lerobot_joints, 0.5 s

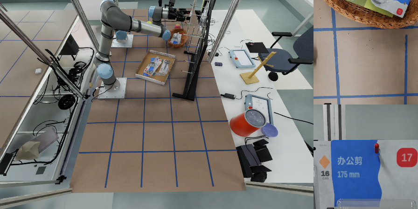R joints 118 -61 87 -209 -130 0, 697 -48 485, 98 -22 1, -22 -98 0, 82. L joints -74 -84 -94 -92 90 16, 469 371 354, 0 0 -100, 0 -100 0, 87. Camera 433 -1113 997, -1 48 -87, 100 -1 -1
{"right_j1.pos": 118.5, "right_j2.pos": -60.6, "right_j3.pos": 87.4, "right_j4.pos": -208.6, "right_j5.pos": -129.6, "right_j6.pos": -0.4, "right_grip.pos": 93, "left_j1.pos": -73.7, "left_j2.pos": -83.9, "left_j3.pos": -94.4, "left_j4.pos": -91.7, "left_j5.pos": 90.0, "left_j6.pos": 15.9, "left_grip.pos": 100}

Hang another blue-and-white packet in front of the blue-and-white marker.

{"right_j1.pos": 116.9, "right_j2.pos": -57.2, "right_j3.pos": 82.0, "right_j4.pos": -206.6, "right_j5.pos": -130.0, "right_j6.pos": -0.4, "right_grip.pos": 47, "left_j1.pos": -73.7, "left_j2.pos": -83.9, "left_j3.pos": -94.4, "left_j4.pos": -91.7, "left_j5.pos": 90.0, "left_j6.pos": 15.9, "left_grip.pos": 100}
